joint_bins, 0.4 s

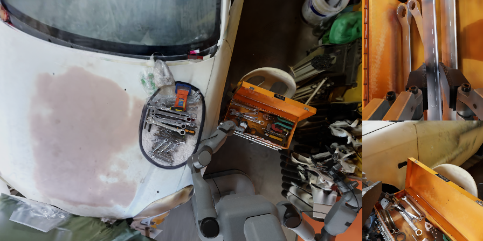R joints -124 55 121 119 66 -33 -56, 300 -457 132, 90 35 -26, 36 -93 -1, 100. L joints 164 90 -85 -57 -33 1 14, 574 -210 -334, 29 -58 -76, -73 38 -57, 15. Camera 514 274 1492, 5 -1 -100, -16 -99 0

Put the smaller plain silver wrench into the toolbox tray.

128 128 128 128 128 128 128 255 130 129 129 130 128 127 127 0
